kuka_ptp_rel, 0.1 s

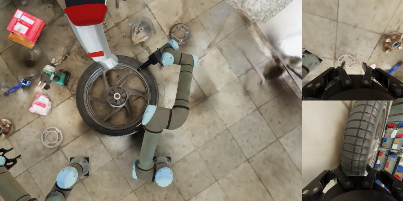R joints 78 -28 44 -63 -50 -69, 729 -144 44, -39 73 -56, -47 36 81, 82. L joints 152 -97 120 -106 -113 109, 149 651 178, 29 -28 -91, 69 72 0, 64. Camera 449 -196 1374, 3 -2 -100, 0 -100 2

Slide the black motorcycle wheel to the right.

R: PTP_REL {A1 0.03, A2 0.10, A3 -0.21, A4 0.12, A5 0.15, A6 0.12}
R: GRIP(62.9)
L: GRIP(63.9)
